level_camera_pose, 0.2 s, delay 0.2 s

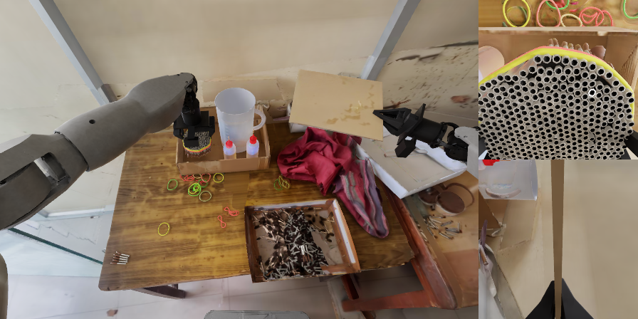R 376 482 470, -86 0 51, 0 -100 0, 4. L -156 640 523, 0 100 1, -100 0 -8, 87. Base. Head 0 57. Camera 783, -1 83 55, 100 2 0
R594620368414500551500400500004 L461660381500600501400500492087 B500500500 E500500

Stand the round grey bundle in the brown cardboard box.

R594620368414500551500400500000 L460672382499600500400499492060
